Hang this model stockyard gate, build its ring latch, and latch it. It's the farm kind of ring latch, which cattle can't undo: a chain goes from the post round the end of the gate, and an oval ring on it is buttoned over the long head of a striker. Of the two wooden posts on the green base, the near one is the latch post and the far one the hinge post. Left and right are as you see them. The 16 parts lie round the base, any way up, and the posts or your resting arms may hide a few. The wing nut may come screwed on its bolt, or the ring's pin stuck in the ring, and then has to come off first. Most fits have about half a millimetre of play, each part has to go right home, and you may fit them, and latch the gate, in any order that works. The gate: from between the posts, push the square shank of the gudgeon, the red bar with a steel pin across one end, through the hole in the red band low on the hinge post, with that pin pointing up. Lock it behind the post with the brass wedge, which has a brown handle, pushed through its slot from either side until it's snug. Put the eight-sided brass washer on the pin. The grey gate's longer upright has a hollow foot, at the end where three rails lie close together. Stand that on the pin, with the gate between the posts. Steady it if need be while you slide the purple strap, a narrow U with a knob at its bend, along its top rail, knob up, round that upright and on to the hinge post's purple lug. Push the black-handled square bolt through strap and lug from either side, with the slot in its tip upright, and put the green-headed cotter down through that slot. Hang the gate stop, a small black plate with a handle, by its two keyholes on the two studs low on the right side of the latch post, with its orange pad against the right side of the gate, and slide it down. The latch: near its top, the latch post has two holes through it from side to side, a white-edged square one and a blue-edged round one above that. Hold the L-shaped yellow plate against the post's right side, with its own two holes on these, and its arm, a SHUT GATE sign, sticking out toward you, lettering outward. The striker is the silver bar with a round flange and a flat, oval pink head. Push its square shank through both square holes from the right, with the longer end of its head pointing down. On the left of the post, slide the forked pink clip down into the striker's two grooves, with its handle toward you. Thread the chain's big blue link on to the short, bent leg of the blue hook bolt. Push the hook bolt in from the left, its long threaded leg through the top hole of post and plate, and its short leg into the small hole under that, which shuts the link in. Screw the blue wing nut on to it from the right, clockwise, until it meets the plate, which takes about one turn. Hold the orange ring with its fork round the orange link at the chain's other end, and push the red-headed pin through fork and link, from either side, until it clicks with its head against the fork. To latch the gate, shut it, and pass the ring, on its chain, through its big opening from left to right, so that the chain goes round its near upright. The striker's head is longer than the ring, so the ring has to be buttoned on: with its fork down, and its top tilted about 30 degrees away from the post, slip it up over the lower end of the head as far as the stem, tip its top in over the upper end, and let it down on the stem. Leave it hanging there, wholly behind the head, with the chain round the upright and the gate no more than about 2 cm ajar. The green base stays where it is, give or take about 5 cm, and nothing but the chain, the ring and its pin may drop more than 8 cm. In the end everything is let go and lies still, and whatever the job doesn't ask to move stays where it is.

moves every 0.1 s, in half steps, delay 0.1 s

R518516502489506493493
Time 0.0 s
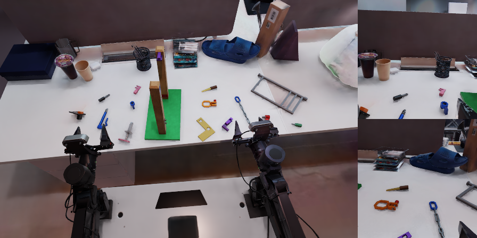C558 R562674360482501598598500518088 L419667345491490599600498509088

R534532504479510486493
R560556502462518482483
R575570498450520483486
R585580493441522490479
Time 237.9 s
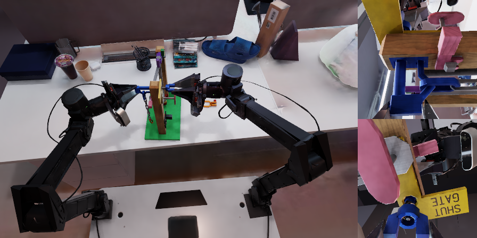C558 R488635364400502503496474404037 L462637368586497550500600507028

hold
hold
R498502500470498503505
R498500500439498504500
R498500500405498504500
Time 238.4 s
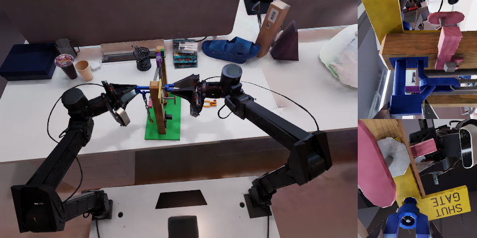C558 R488635364400501503497464407037 L462637368586497550500600507028

R498500500383498504500
R498500500371498504500
R498500500367498504500
R498500500365498504500
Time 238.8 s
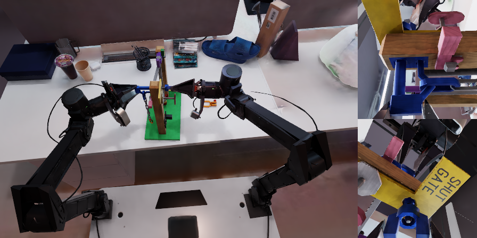C558 R488636363400500500499412452038 L462637368586497550500600507028

R498500502365498504500
R498500502365498504500
R498502502365498502500
R498502502365498502500
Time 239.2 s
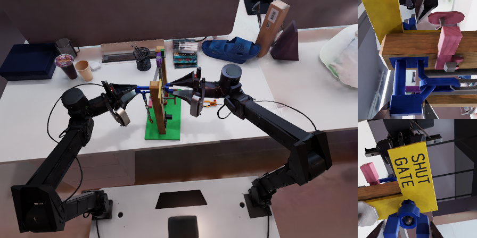C558 R487635362400498500501405531038 L462637368586497550500600507028

R498502502365498502500
R498504502365498504500
R498504502365498504500
R498504502365498504500
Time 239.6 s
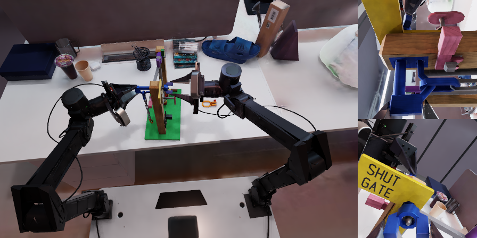C558 R487633361400497501502458591038 L462637368586497550500600507028

R496504502365496504500
R496504502365496504500
R496504500365496504500
R498504500363496503500
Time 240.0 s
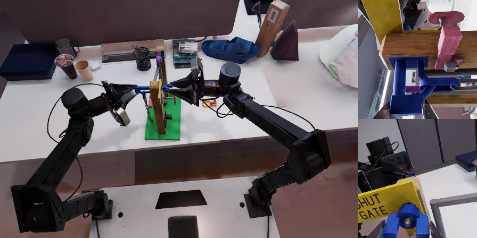C558 R487632362400496503501538593038 L462637368586497550500600507028

R498504500365496504500
R498504500365496504500
R496504500367494504500
R496504500367494504500
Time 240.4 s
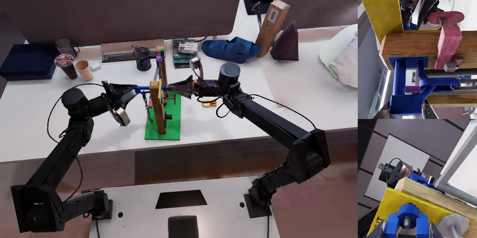C558 R486632364400497505499594534038 L462637368586497550500600507028

R496504498367496504500
R498504498367496504500
R498504498367496504500
R498502498371496504500
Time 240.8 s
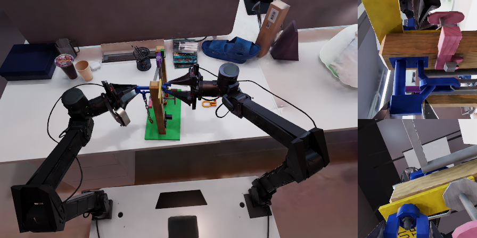C558 R486633365400499506497589454038 L462637368586497550500600507028

R496502498373496504500
R498502498393496503500
R498502498413498503500
R498502498438498501500
